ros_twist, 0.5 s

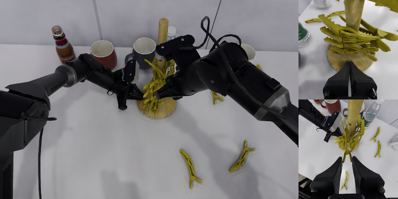R 338 -60 218, 42 22 -88, 48 -88 1, 23. L 431 29 20, 2 -72 -70, -100 -1 -2, 0. Camera 1 4 695, 53 0 -85, 2 -100 2

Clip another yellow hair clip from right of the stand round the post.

right_twist: {linear: {x: 0.044, y: 0.028, z: -0.007}, angular: {x: 0.00, y: -0.01, z: 0.02}}
right_gripper: {position: 0.000}
left_twist: {linear: {x: 0.000, y: 0.000, z: 0.000}, angular: {x: 0.00, y: 0.00, z: 0.00}}
left_gripper: {position: 0.000}
